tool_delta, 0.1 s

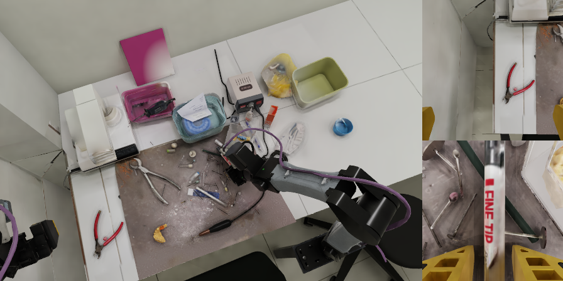R 78 944 291, -29 88 37, 78 0 63, 26. L -393 643 48, -20 86 47, 93 2 36, 93. Camera 959, 0 92 38, 100 0 0

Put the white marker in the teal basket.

R500500500500500500496
